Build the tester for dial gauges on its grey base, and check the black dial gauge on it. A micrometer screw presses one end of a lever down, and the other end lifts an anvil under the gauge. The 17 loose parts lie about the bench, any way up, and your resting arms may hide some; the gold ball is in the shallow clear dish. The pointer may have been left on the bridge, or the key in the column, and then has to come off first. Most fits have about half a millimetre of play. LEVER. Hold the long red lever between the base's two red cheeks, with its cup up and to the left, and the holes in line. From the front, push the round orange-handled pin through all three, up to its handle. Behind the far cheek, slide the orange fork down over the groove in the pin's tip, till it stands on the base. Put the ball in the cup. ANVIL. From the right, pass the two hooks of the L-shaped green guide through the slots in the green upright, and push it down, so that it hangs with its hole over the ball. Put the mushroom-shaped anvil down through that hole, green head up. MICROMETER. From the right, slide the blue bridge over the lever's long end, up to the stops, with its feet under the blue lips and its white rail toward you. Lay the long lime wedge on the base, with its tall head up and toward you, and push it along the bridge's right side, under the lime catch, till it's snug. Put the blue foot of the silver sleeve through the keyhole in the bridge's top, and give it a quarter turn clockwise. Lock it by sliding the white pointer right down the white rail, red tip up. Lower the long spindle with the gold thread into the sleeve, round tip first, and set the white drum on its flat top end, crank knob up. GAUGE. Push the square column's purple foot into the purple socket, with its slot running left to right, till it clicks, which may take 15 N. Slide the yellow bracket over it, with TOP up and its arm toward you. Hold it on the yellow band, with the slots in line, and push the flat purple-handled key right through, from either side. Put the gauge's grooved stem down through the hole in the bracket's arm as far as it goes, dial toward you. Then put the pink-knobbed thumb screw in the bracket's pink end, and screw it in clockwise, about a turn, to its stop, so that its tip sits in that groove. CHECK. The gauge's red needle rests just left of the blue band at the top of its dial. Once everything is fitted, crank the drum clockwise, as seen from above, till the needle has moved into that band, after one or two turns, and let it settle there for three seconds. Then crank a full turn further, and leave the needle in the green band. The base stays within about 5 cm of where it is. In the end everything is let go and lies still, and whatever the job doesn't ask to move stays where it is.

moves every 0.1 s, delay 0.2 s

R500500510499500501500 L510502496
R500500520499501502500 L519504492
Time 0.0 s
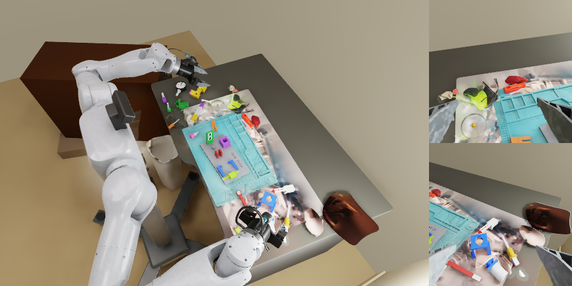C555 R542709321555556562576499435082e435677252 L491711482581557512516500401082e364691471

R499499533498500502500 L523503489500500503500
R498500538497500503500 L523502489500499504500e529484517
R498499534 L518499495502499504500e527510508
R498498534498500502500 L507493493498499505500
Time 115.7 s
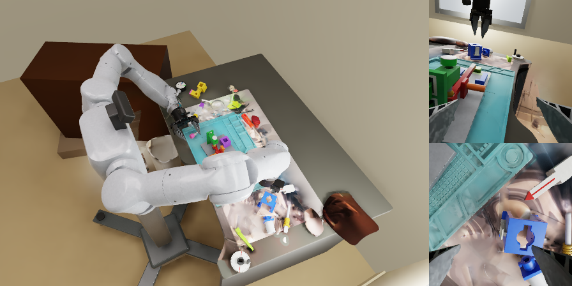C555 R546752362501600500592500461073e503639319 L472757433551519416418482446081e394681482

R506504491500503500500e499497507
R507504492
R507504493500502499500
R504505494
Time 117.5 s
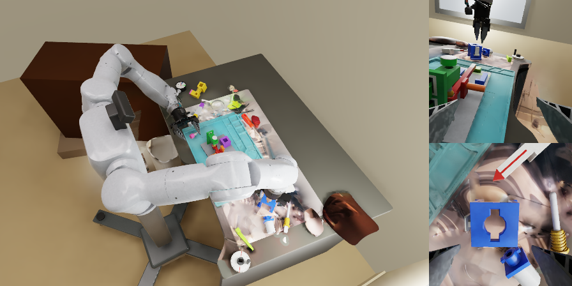C555 R552761353501600500588499452073e504642321 L472757433551519416418482446081e394681482

R499513500
R500506501500500500464
R500502502500500500464
R501500502500500500477
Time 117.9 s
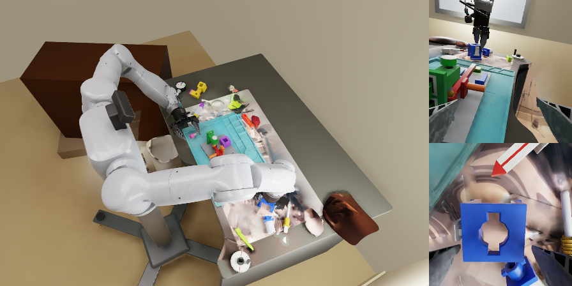C555 R552767352501600500588499452067e506647322 L472757433551519416418482446081e394681482

R501500502500500500485
R500500501500500500485
R500500501500500500485
R500498501
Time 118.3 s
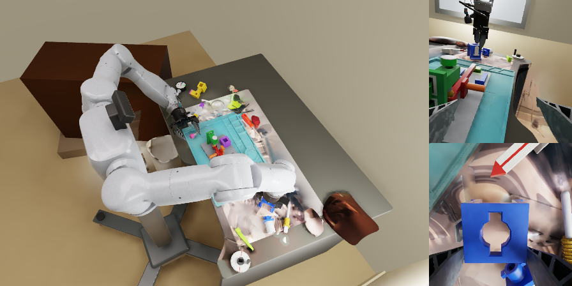C555 R552768353501600500588499452054e506647322 L472757433551519416418482446081e394681482

R500496501
R500488501
R501481501
R502478500
R502479499
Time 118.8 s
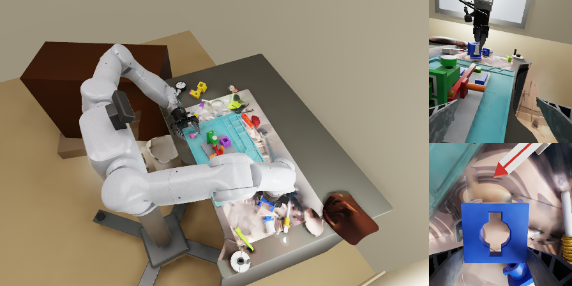C555 R551765353500600500588500452054e506646322 L472757433551519416418482446081e394681482

R501487499
R502494499
R501499498
hold
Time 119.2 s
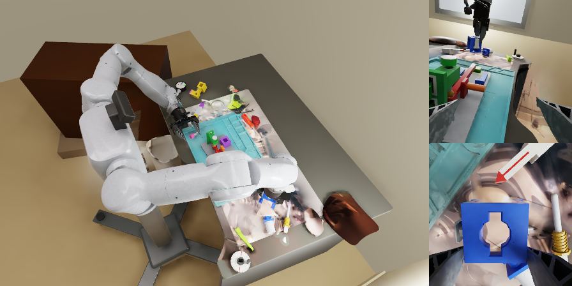C555 R552759354501600500588500452054e504641321 L472757433551519416418482446081e394681482

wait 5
R493498507500495500490 L503500490501498501500
R486497514500489500490 L506501480502496503500
R482498519501486500490 L507499470501495504500
R483497519501485500490 L509498466501493504500
R486498515500487501490 L508498469501493503500
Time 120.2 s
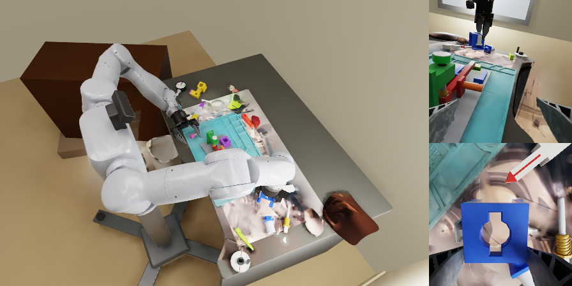C555 R549759356501600500592499460054e503640322 L473758427554522419421481442081e393680482

R487498514500488500490 L508498468502493503500
R488498514501488500490 L509499467502493504500
R486497515501488501490 L508498462501493505500e499506499
R491498510500493500490 L505498476501496503500e499506499
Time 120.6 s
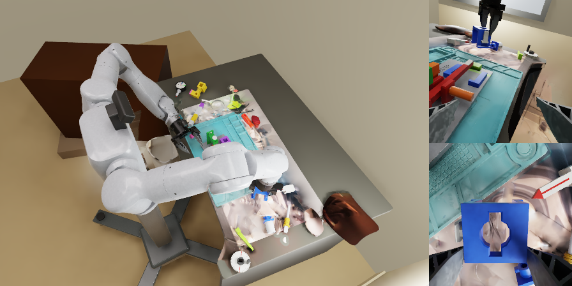C555 R544758361500600500597500477054e502638325 L477759415562528427430478432081e391680482

R490499511500492500490 L503498474500496503500
R488499512500488500490 L507503470502493504500
R486498515501487500490 L506500459501493504500
R483497517500485500490 L505500461500494504500
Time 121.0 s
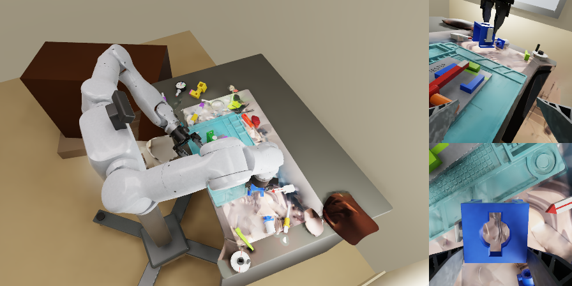C555 R540757365500600500600500490054e502636327 L480759405567534434438477425081e393682482

R481497520500482501490 L505500462500495504500
R479497522500480501490e497497509 L502500476500498503500
R480497521500481500490e497497508 L499499488e501507498
R479497520501483501490 Le496504499
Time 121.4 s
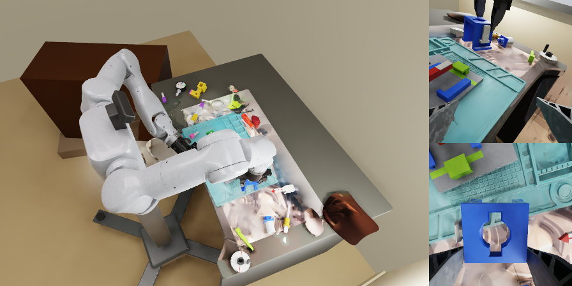C555 R534756371500600500599500513054e500634331 L482759392571539441446475419081e399686481

R482498517501485501490
R486498513500488500490
R491499508500493500490
R493502507500495500490
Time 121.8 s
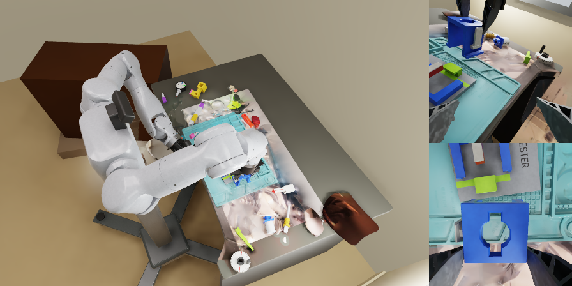C555 R527755378500600500594500535054e499633334 L482759390570539440446474420081e400687481

R493504507500496500490
R492504508500496501490
R493504506500497501490
R494504505501497501490
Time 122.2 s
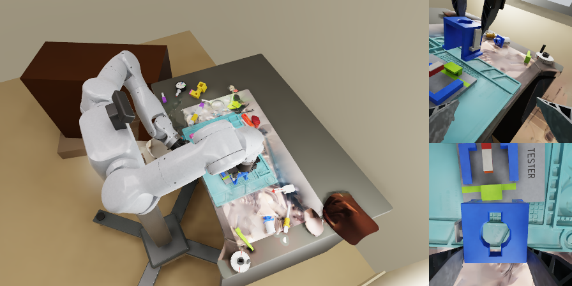C555 R525756380500600500591500541054e498633336 L482759390570539440446474420081e400687480

R495504505501497500490
R495504505500497500490
R493504505500497501490
R495503504
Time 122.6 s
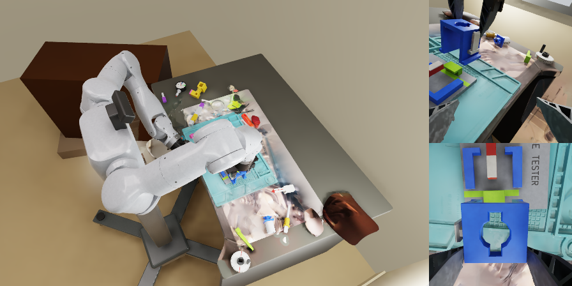C555 R524757382500600501590500544054e499633337 L482759390570539440446474420081e400688480

R497501502
R498501502
R498501502
R498501502
R498501501
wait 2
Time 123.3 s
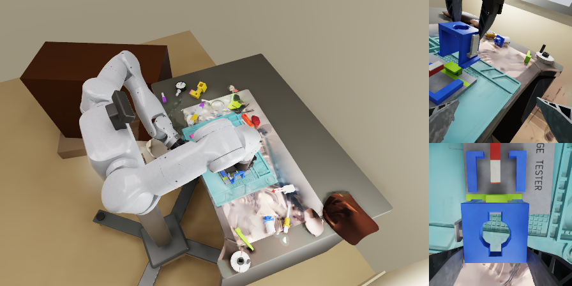C555 R523757383499600501589500546054e499634338 L482759390570539440446474420081e400688480

hold
R499502501
R499504502
R499505502499500499490
R500505501
R500505501
R500504500
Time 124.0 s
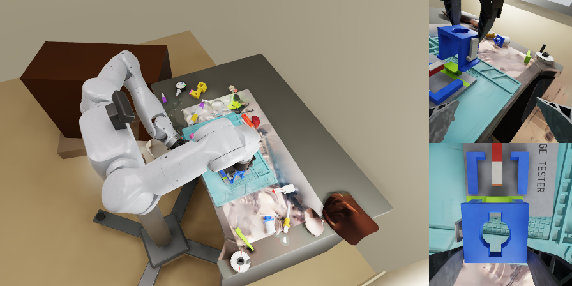C555 R522759383500600500589500546054e499635339 L482759390570539440446474420081e400688480

R500504500
R500504501
R500505501
R501505501
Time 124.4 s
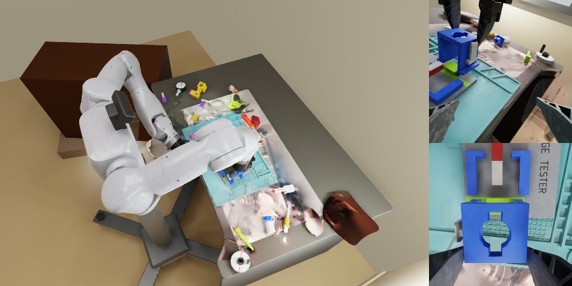C555 R522761384500600500589500547054e499636340 L482759390570539440446474420081e400688480

R501505500
R501505500
R500505500
R500506500
